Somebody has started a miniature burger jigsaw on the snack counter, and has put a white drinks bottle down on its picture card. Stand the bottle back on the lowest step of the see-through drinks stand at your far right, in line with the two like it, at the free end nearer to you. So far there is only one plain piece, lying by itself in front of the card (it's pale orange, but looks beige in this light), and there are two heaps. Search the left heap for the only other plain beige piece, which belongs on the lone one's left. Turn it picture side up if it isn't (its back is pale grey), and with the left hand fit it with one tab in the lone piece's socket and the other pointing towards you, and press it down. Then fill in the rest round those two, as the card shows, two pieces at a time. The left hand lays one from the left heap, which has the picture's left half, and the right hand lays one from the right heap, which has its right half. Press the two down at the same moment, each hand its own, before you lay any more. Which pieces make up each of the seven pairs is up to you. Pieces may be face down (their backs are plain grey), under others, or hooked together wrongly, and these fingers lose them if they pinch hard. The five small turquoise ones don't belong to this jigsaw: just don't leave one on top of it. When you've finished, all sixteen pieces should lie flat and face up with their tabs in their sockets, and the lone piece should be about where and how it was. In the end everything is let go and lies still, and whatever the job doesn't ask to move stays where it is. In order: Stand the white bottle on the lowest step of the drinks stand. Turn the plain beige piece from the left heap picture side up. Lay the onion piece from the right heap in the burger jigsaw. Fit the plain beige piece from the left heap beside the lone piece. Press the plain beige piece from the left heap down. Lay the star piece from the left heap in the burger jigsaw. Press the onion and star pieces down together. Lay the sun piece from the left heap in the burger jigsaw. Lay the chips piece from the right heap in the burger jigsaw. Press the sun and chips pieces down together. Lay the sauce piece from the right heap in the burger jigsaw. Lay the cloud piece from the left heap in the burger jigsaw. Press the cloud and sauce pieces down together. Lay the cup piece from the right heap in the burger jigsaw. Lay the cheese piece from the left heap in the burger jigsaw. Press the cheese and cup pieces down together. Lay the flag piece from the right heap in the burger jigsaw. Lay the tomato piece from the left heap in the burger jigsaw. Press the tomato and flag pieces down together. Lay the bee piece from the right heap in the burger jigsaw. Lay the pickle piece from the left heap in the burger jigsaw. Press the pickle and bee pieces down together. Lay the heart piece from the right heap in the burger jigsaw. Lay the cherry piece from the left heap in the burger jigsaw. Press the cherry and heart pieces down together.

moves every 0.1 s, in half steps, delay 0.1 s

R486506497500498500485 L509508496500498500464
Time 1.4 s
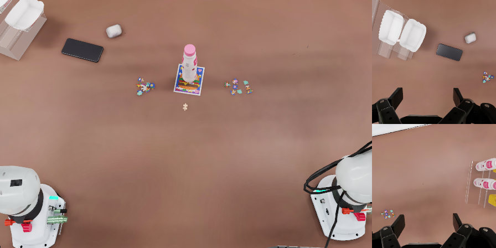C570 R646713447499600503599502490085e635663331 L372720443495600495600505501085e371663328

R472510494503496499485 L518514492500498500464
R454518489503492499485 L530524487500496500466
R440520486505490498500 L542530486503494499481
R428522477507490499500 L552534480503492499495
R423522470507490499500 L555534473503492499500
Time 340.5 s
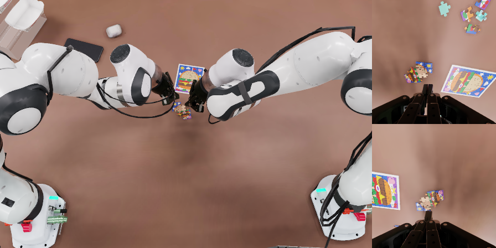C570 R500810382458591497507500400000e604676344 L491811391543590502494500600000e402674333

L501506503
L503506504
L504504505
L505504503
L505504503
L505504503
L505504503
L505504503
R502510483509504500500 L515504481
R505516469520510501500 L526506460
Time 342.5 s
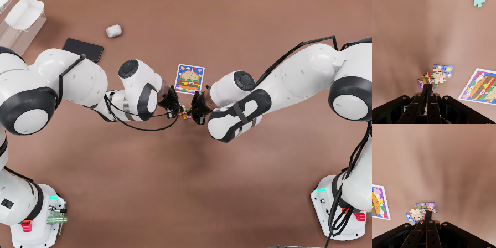C570 R502819377458591507504509400000e597679342 L495819381541591501495501600000e406677335

R492510507 L506514506
R492506507 L506516506
R491504509 L506516506
R489504508 L507512508
R490506506 L507508508
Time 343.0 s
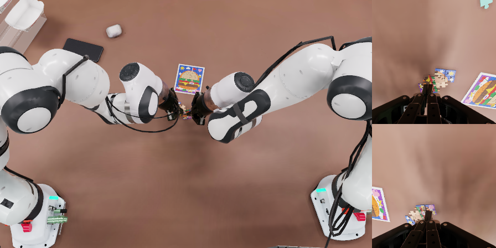C570 R502820377458591507503509400000e596679343 L495821380541591501495501600000e407678336

R492506502 L506504510
R492504502 L506500510
R493502501 L504500509
R496500500 L505500507
R497498501 L503502506
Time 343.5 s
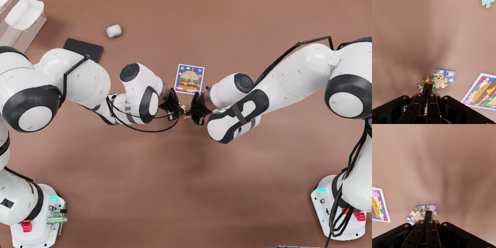C570 R501821377457590508502509400000e596680344 L495822380541591502494501600000e407679337

L502502505
L501502503
hold
hold
hold
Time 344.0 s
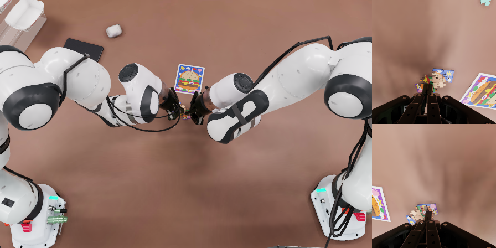C570 R501821378457590508502510400000e596681344 L496822381543590502494501600000e407680338

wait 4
R502502496 L498502499
R502506496 L498506499
R503510495 L497508496
R505512496 L497512496
R505516496 L497514496
R505518496 L496514495
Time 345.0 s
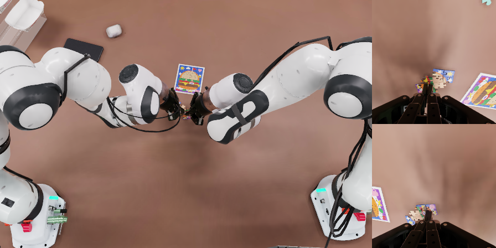C570 R501821377457590508502510400000e595681344 L496823381543590502494500600000e407680338

R504518497 L495514497
R502518496 L496514498
R503518495 L496514495497500501500
R504518493501500498500 L494514490
R506518492 L495514488496500503500
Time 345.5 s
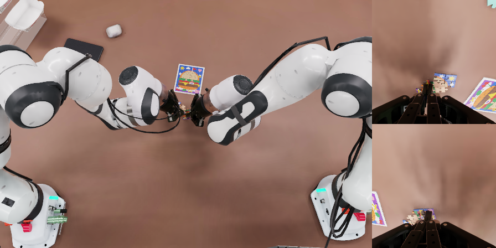C570 R501824376458590508502509400000e595682345 L495825380543590502494500600000e407681340

R506516492499500497500 L492516485
R506514492 L491516486
R506514492 L491516486
R506514492 L491516486
R506514492 L491516486
R506514492 L491516486
R506514492 L491516486
R506514492 L493516487
R506514492 L493516487
R506500494498500499500 L494502490
R504486497502500501500 L497488494500500500500
R502476501 L498476499
R501464503 L499464502
R501456503497498501500 L496458503
R501450503 L494452503
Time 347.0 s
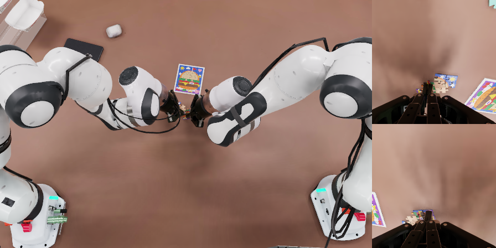C570 R501824376458590508502510401000e594682345 L495825380543590502494501600000e407681339

R502442501491496500500 L487440502
R503436504488496501500 L482432504
R503432504488494501500 L474428502
R503430506488494501500 L470424500
R503436506491492500500 L469428499
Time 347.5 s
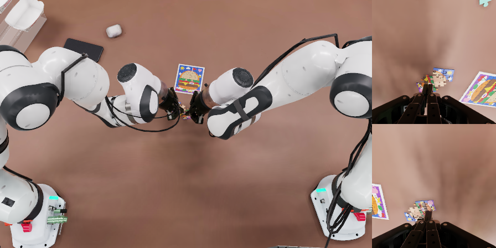C570 R500817376458591503503504400000e599679344 L495820381543590502495500600000e406678337

R503444504491492500500 L471434498501496503500
R502456501496492500500 L476446498
R502466501497494501500 L481456497
R502474501 L486464497
R503478499 L488468498
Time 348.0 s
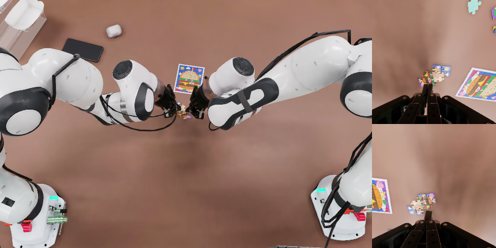C570 R501812377459591498504500400000e603676343 L492815381543590503495499600000e403674333

R502478501 L489468499
R502478501 L489468499
R502478501 L492468498
R502482501 L496472500
R502490501 L498482499
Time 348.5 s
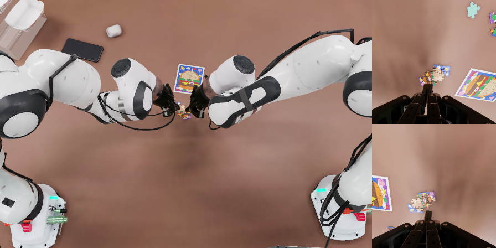C570 R501810377458591497506500400000e604675342 L491813381543590503493500600000e403673331

R501496498 L498494499
R502502496
R502504496 L501508503
R502506496 L503508504
R502506496 L504506505
